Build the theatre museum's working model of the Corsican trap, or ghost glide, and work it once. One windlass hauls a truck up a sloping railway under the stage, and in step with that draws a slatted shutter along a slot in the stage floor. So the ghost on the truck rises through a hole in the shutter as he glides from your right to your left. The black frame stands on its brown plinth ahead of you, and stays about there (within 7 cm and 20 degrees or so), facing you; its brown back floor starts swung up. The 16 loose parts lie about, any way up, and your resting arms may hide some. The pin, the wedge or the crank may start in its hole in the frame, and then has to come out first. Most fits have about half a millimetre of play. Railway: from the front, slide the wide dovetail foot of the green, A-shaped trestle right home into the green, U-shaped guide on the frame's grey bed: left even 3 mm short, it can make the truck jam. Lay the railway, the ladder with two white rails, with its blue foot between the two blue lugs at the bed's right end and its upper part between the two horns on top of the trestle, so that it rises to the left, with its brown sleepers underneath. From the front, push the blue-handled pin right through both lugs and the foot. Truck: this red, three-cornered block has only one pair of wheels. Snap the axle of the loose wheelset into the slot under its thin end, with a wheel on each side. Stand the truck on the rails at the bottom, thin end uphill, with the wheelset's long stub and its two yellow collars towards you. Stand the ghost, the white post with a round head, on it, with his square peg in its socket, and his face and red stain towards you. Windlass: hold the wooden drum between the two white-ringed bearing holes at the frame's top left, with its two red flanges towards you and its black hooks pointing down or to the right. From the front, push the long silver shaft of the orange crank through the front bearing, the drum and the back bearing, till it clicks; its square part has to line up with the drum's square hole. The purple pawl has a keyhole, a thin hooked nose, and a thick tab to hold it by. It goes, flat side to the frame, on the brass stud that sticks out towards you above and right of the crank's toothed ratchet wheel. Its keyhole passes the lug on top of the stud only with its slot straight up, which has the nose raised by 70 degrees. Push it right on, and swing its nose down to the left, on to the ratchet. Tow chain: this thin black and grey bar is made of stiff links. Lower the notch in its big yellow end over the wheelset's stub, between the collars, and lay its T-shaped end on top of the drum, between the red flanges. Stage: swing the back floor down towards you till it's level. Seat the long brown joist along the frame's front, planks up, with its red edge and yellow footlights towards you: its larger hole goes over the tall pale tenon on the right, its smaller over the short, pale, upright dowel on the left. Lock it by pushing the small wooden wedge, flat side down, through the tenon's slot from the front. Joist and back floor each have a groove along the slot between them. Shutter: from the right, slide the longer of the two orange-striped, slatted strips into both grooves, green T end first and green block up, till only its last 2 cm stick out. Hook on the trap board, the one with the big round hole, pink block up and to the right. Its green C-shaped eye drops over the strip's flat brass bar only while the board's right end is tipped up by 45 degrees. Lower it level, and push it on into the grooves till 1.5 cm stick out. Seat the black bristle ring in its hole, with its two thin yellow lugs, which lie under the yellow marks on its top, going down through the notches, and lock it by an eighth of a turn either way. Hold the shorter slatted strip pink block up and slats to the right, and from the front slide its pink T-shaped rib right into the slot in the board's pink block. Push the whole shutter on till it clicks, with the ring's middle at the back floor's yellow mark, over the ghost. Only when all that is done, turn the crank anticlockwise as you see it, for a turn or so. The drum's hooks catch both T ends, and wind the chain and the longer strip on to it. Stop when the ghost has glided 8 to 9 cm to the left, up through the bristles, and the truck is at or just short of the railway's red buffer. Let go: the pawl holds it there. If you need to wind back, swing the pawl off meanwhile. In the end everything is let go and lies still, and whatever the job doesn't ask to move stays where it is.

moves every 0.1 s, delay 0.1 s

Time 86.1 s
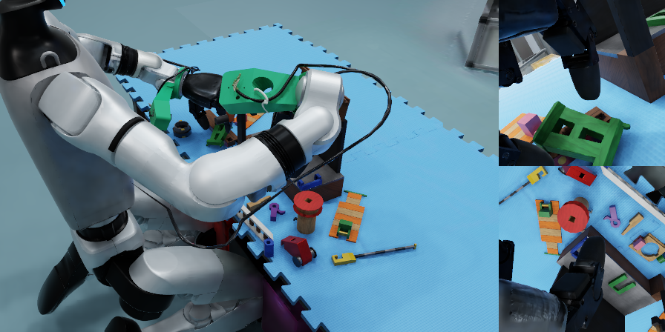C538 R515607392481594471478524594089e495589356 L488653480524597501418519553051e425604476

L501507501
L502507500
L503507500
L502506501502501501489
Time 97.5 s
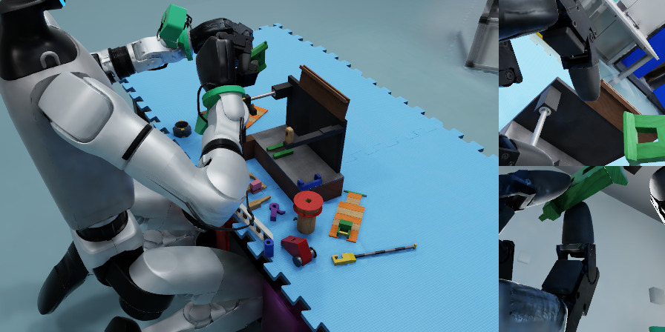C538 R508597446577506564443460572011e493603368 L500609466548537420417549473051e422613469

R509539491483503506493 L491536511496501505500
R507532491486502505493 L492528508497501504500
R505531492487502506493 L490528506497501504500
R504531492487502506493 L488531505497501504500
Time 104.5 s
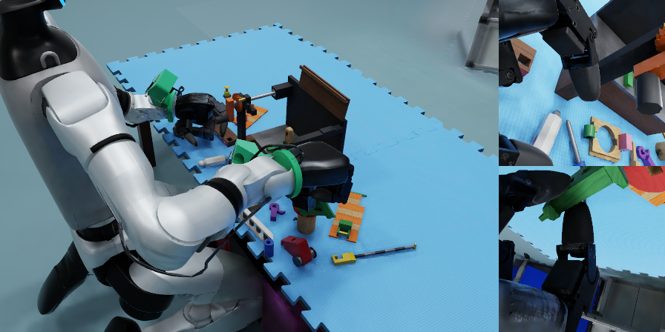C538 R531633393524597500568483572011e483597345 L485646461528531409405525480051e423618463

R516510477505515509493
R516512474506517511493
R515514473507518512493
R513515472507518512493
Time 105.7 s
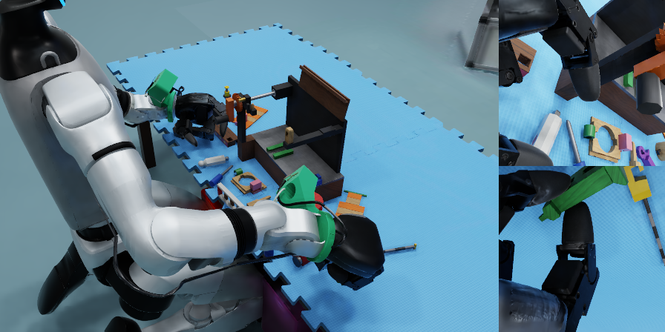C538 R537647375491598520596503529011e481602346 L485646461528531409405525480051e423618463

R502505489503507504493
R502504489503507503493
R502503490503506502493
R502504489502506503493
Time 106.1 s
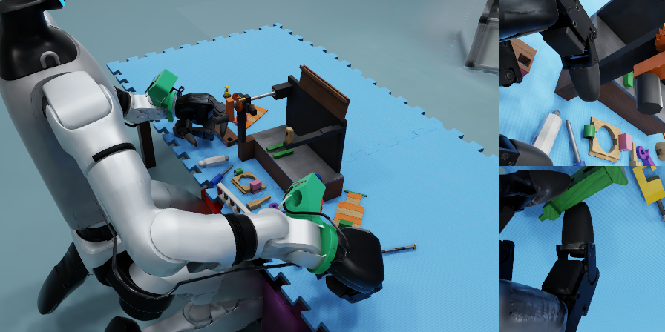C538 R537649373488596525597506523011e481603347 L485646461528531409405525480051e423618463

R501504489502506503493
R501502491501505502493
R502499494501503500493
R502499495
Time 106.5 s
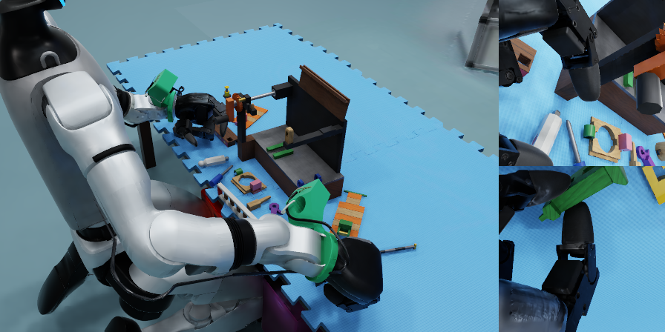C538 R536650372486595528598509519011e481603347 L485646461528531409405525480051e423618463

R502499495
R502499495
R503498495
R502499496
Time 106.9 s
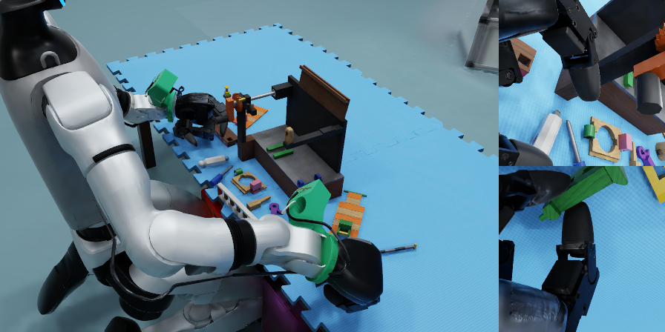C538 R537651372487595528598508518011e480603347 L485646461528531409405525480051e423618463

R501499497
R501499499
hold
hold
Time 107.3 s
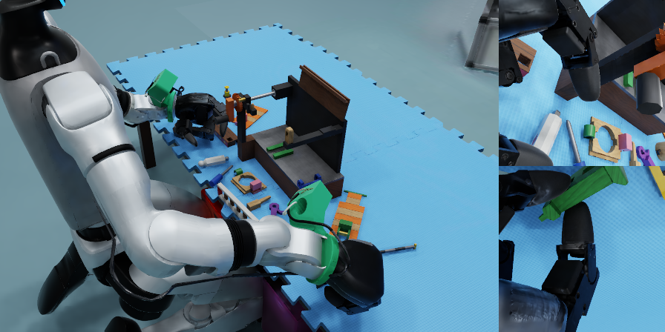C538 R537650371487595528598508518011e480603347 L485646461528531409405525480051e423618463

hold
R501502500501499500493
R501505500502499499493
R501507500
R500507502
R500507501
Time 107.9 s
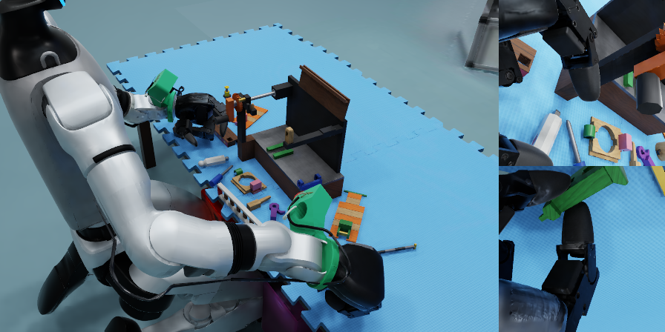C538 R537652371488595529598507518011e480604347 L485646461528531409405525480051e423618463

R499506502
R499505502
R499503502
R499503501
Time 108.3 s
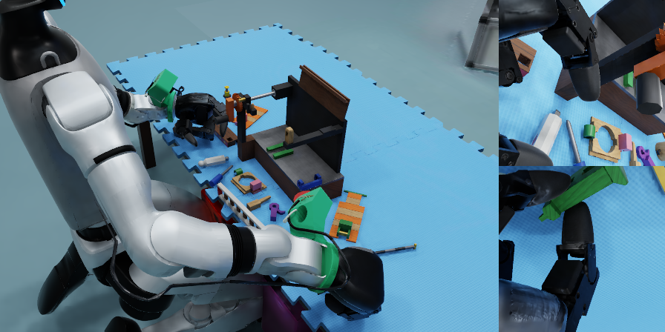C538 R537653371488595530598507518011e481605348 L485646461528531409405525480051e423618463

R498503501
R498503501
R498503502
R498503501
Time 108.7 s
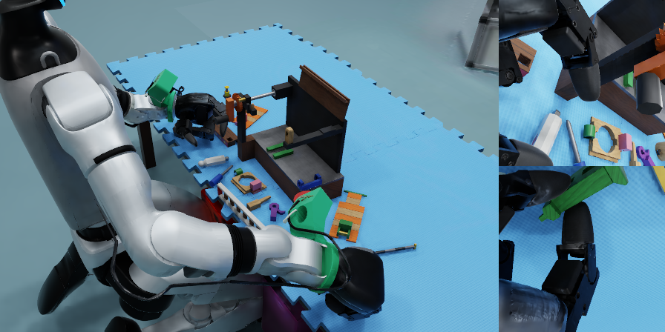C538 R537653371488595530598506518011e481605348 L485646461528531409405525480051e423618463

R498502501
R499502501
R499502501
R499502500
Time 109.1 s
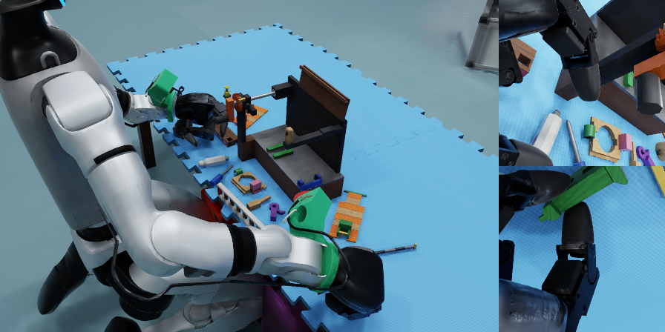C538 R537653371488595529598506519011e481605348 L485646461528531409405525480051e423618463

R499501500
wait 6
R499501500500500500514
R499501500500500500513
R499501500500500500509
R501499499500500499505
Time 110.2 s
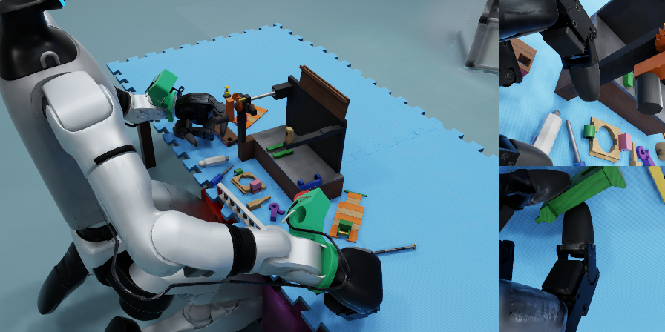C538 R536654371486595529598508519012e481605348 L485646461528531409405525480051e423618463

R504495498500500498505
R504495499500500498505
R504496500
R503497500
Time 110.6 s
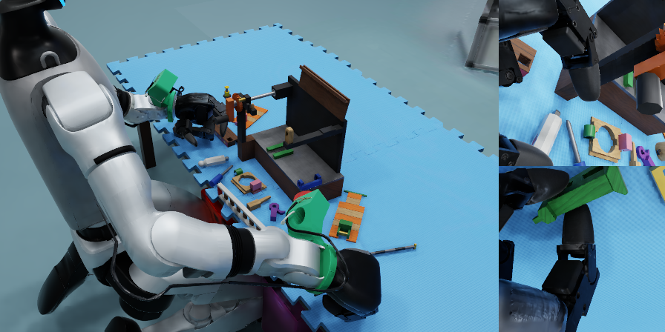C538 R536654371486595529598508519013e480605348 L485646461528531409405525480051e423618463

R502497500
R501498500
hold
hold
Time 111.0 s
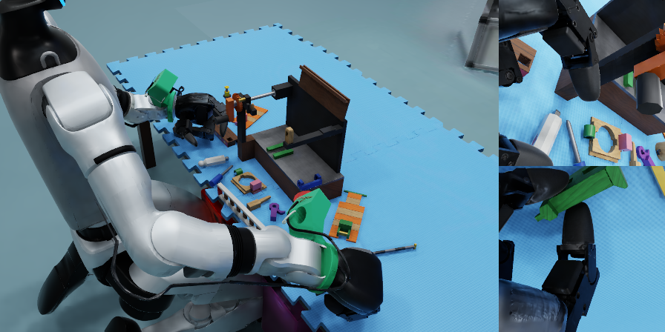C538 R537654371487595529598507519014e481604348 L485646461528531409405525480051e423618463

hold
R501492498
R502484495
R502485495503501500500
R500492498507502501500
R499498500510503501500
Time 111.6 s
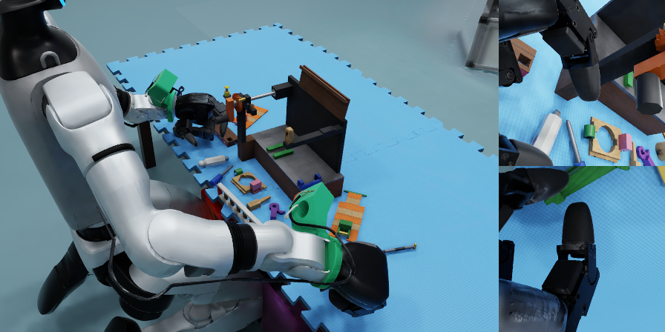C538 R538649370488594531598506519014e480603346 L485646461528531409405525480051e423618463

R500499499511503501500
R500500498511503501511
R499500497511503501511
R498501496511503501510
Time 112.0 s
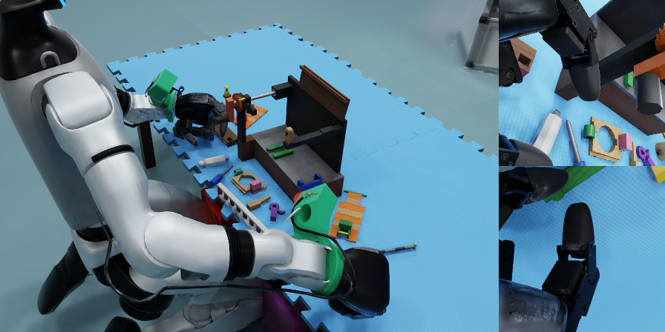C538 R538648369490590542598503517017e479604346 L485646461528531409405525480051e423618463

R497501495512503501508
R497501495512503501506
R496502494512504501505
R497503496509503501505
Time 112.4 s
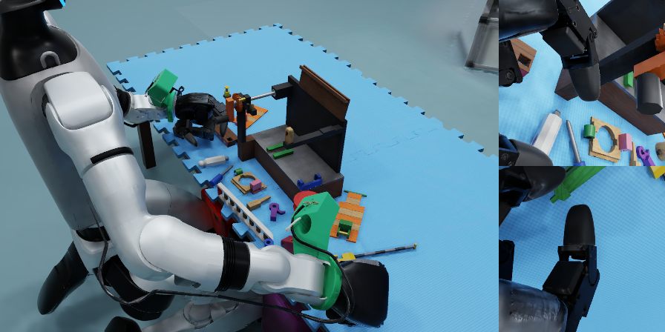C538 R538648368491584553599501514019e478604346 L485646461528531409405525480051e423618463

R498502498505502501505
R498502499502501501505
R498501501501501501505
R498501501501501501505
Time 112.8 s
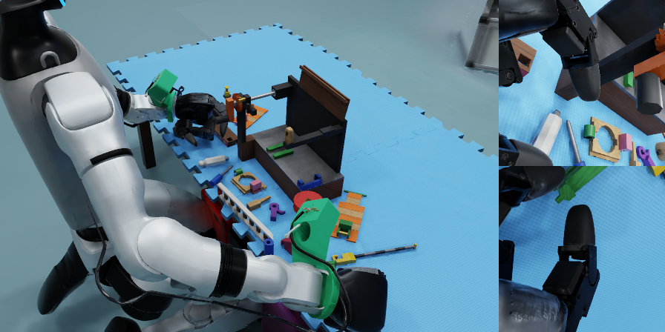C538 R537649367492583556599501513020e478605346 L485646461528531409405525480051e423618463

R498502500
R499502499
hold
hold
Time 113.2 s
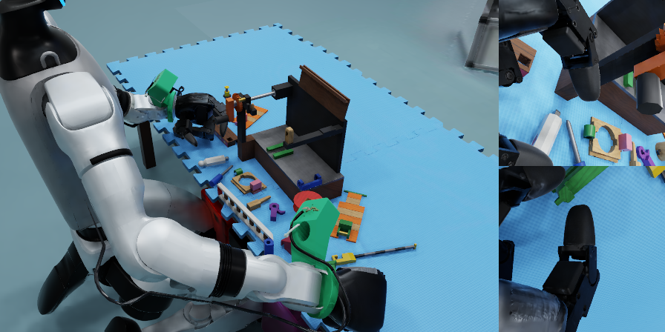C538 R537649367492582556599501512020e478605346 L485646461528531409405525480051e423618463

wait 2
R500504502501498500500
R501507504501496500500
R500509506501496500500
R499509505499497500500
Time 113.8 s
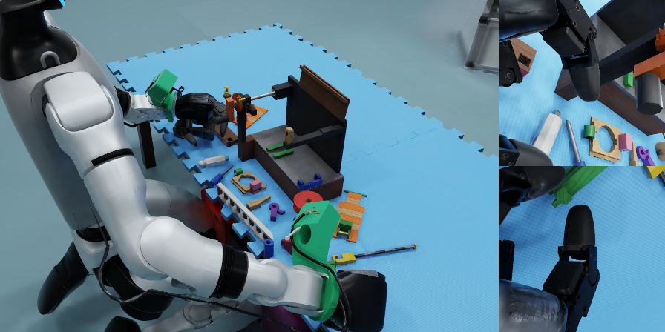C538 R538650368491581558599501514020e479606347 L485646461528531409405525480051e423618463

R498507504
R499506505
R500505506
R500505506499498499494
